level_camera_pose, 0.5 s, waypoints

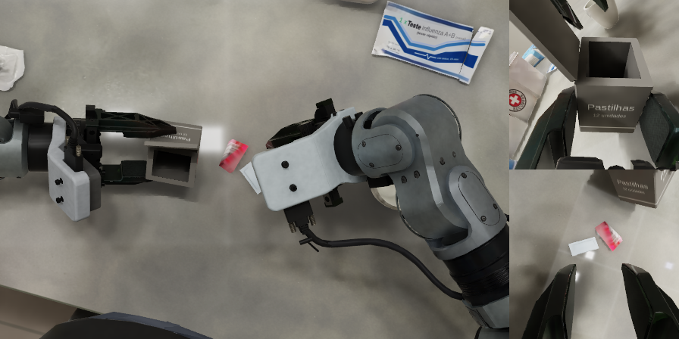R 58 629 65, -52 85 -3, -32 -16 93, 32. L -61 654 78, 98 22 0, -14 61 -78, 42. Camera 710, 5 99 9, 100 -5 0
R515657266448585497468484593032 L485664269598522500486561422042

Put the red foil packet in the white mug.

R505666271490599489419498559034 L477670266597521507507502400031
